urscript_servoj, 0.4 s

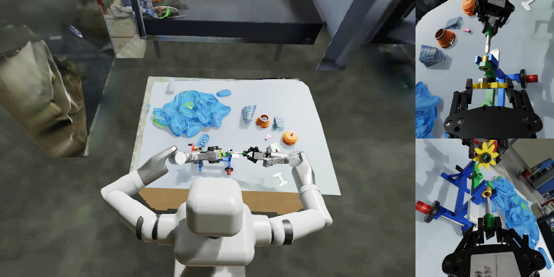R joints 29 53 -40 -70 28 -54 57, 443 -185 149, 20 96 -18, 71 -2 71, 16. L joints -47 48 65 -113 -24 18 -26, 418 -34 181, 35 -82 -45, -88 -11 -47, 49. Camera -122 19 1243, 51 1 -86, 3 -100 1
servoj([0.5009, 0.9305, -0.6950, -1.2250, 0.4938, -0.9399, 0.9980]) # right
rq_move(198) # right
servoj([-0.8287, 0.8464, 1.1419, -1.9644, -0.4131, 0.3129, -0.4524]) # left
rq_move(77) # left

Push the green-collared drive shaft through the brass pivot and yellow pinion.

rq_move(255) # right
servoj([-0.8839, 0.8062, 1.2045, -1.9713, -0.2764, 0.3953, -0.4383]) # left
rq_move(87) # left
